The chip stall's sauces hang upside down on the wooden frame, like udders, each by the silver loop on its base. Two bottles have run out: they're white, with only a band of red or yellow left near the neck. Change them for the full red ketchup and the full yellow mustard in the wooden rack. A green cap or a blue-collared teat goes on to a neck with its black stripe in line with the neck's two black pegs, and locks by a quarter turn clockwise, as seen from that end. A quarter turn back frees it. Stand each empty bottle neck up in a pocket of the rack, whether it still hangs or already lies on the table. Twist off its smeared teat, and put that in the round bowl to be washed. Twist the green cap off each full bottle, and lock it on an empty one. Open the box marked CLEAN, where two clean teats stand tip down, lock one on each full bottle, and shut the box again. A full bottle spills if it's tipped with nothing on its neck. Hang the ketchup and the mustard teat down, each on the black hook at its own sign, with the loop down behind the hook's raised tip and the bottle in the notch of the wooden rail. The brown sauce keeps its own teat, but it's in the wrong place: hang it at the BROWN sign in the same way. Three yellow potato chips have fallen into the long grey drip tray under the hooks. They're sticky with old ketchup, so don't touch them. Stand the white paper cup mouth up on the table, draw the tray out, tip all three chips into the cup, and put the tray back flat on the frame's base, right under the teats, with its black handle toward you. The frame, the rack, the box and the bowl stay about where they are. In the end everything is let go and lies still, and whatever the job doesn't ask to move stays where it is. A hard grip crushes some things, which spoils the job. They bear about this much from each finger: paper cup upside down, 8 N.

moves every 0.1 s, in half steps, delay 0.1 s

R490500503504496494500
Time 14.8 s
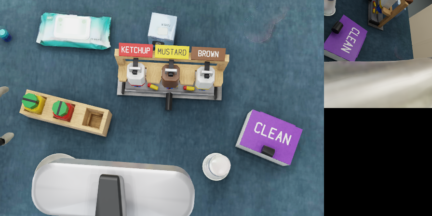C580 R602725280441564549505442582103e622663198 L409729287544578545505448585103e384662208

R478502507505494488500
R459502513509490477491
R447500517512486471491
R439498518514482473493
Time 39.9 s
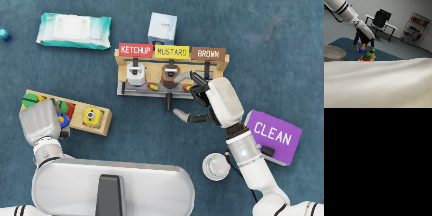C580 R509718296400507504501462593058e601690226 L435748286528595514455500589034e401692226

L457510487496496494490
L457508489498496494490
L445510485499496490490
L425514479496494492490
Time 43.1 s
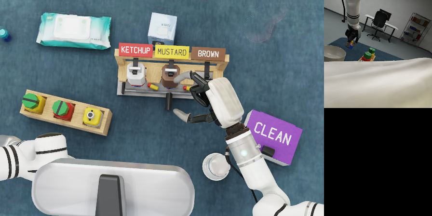C580 R509718296400507504501462593059e601690226 L416758265534594503408533522034e409659251

L537498456503492520490
L541498449508486524490
L537500454501492516490
L535502458503490518490e584530523
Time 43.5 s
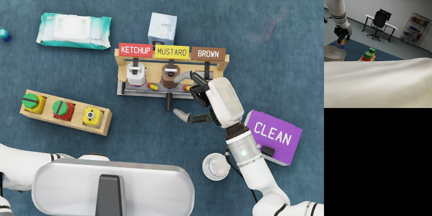C580 R509718296400507504501462593059e601690226 L424758256520597510403519514034e423671257

L539506453508484524490e607536519
L537508456501492518490
L518522475499498510490
L509534487e540514499
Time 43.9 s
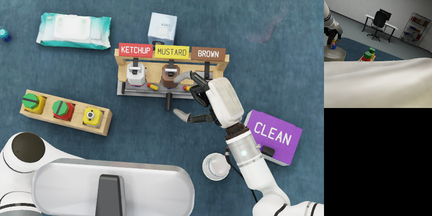C580 R509718296400507504501462593059e601690226 L430760248506599515400506505034e439677260

L507536492500498502490e538506502
L506530494
L504516496
L502514500
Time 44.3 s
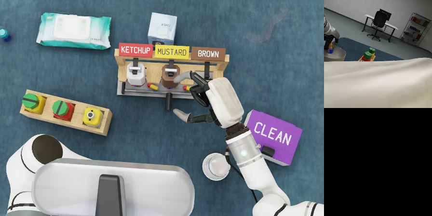C580 R509718296400507504501462593059e601690226 L432766246505599515400504504034e444680259

L502516502e518500501
L502518500e520500501
L502516498
L502516498
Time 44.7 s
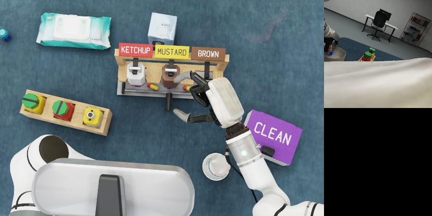C580 R509718296400507504501462593059e601690226 L432769246505599515400504504034e447680259

L502516500
L500512500
L500506498500500500516
L500502498500500502516
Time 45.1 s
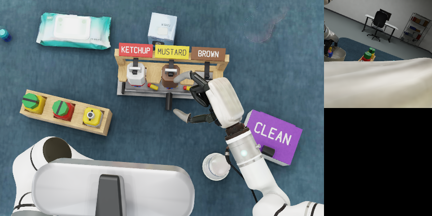C580 R509718296400507504501462593059e601690226 L432771246505599515400504504034e447681259

L500502500500500500513
L502502500500502500505
hold
hold
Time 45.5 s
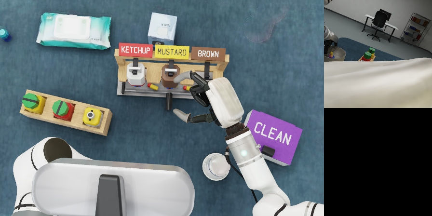C580 R509718296400507504501462593059e601690226 L432771246504599515400504504039e448682259

hold
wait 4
L500476500
L500452500
L485436521502508500500
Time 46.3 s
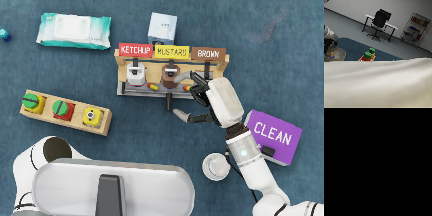C580 R509718296400507504501462593059e601690226 L432768246504599515400504505039e447680259

L472430540502518500500
L461454555504522500500
L460480559504526500500
L461490553502524500500e476464506
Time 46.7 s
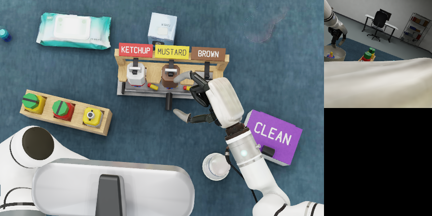C580 R509718296400507504501462593059e601690226 L427758253506599515401504516039e442670262

L463490554502524498500
L462490559504526498500
L463490552504524500500
L465490552504526500505
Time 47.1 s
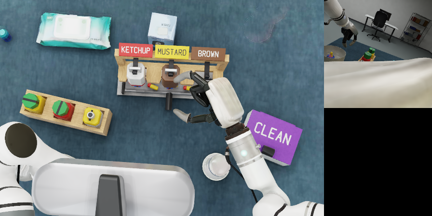C580 R509718296400507504501462593059e601690226 L418756266510598516407504537039e436662263

L464486558504530498505
L469488548502524498500
L473484548502524498505
L475482556502532498505
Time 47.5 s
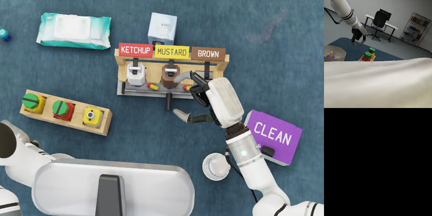C580 R509718296400507504501462593059e601690226 L412753277514598515416503555041e430655262

L479484541502522498500
L486480539500524498505
L489474549500534496505
L491470553504538496506e452452471
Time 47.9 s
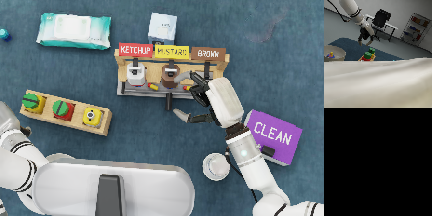C580 R509718296400507504501462593059e601690226 L409749287518598512430504571043e423647259

L497476540502538496505
L502482530502536494506
L502486526502538494505
L503492518502538494505
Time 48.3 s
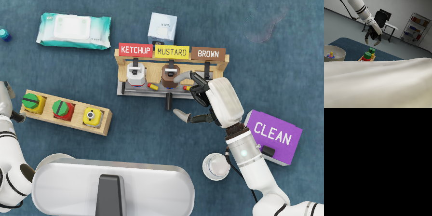C580 R509718296400507504501462593059e601690226 L409745296525597508453505588046e415639253

L503494514504538496505
L506498508504538494500
L506500504502538494500
L504502500502538496500
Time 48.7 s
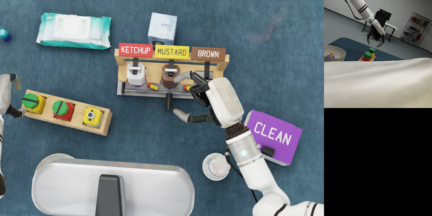C580 R509718296400507504501462593059e601690226 L411744299531595503479504598047e406637246

L506504500504538496500
L506504498504538494500
L508504499504538496500
L506518500502534498500
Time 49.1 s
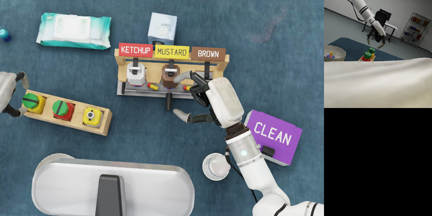C580 R509718296400507504501462593059e601690226 L413744300536593497507501600047e400639241

L508530497500526498500
L506530494500518498500
L502524496500508500500
L500520498
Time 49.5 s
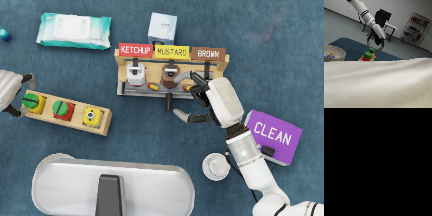C580 R509718296400507504501462593059e601690226 L414748300537593492523500597047e398645241

L500516498
L496516498
L498516500
L498514500
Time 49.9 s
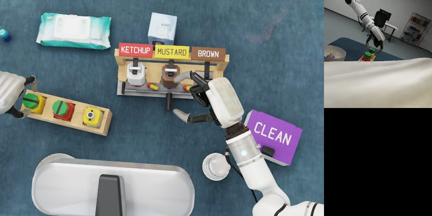C580 R509718296400507504501462593059e601690226 L415752300536593491524500597047e398648241

L498508500
L498504500502500498460
L498502502502500498460
L500502500500500500471
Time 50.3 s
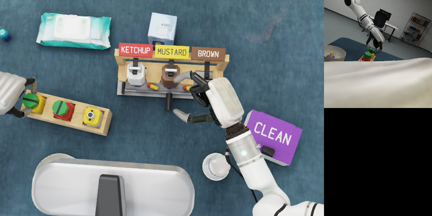C580 R509718296400507504501462593059e601690226 L414753300537592492524499597034e398650241

L500500498498498500471
L500500498498498500471
hold
hold
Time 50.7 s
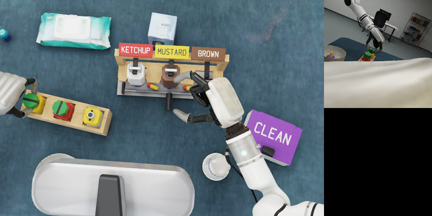C580 R509718296400507504501462593059e601690226 L415753300537592491523500597034e398650241

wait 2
L498500500500492500490
L498500500500484500490
L500500500500472500490
L500500500500464500490
L500500500500460496490
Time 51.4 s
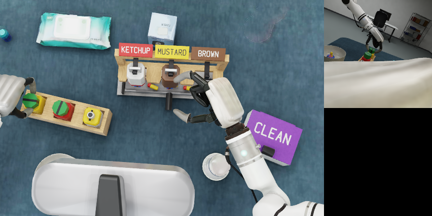C580 R509718296400507504501462593059e601690226 L415753300537593497510499600034e398649241

L500500502500460496490
L500500502500462498490
L500500502500462498490
L502500502502460498490
